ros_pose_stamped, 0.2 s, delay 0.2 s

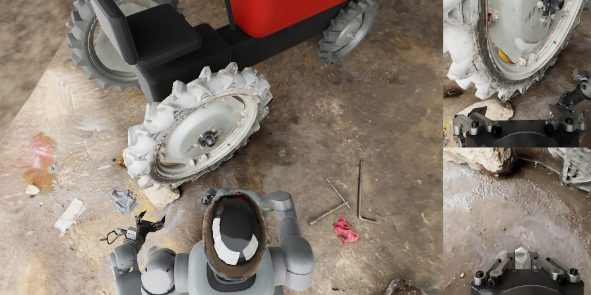R 461 112 32, 23 39 -89, 86 -50 0, 19. L 291 335 380, 77 -22 -60, -25 -97 3, 97. Camera -99 35 1645, 51 -2 -86, -2 -100 1
right_pose: {position: {x: 0.4610, y: 0.1123, z: 0.0322}, orientation: {x: -0.843, y: -0.484, z: -0.201, w: 0.118}}
right_gripper: {position: 0.0186}
left_pose: {position: {x: 0.2913, y: 0.3346, z: 0.3800}, orientation: {x: 0.888, y: -0.108, z: 0.441, w: 0.069}}
left_gripper: {position: 0.0966}

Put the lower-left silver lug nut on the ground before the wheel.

right_pose: {position: {x: 0.4609, y: 0.1121, z: 0.0215}, orientation: {x: -0.843, y: -0.485, z: -0.201, w: 0.117}}
right_gripper: {position: 0.0000}
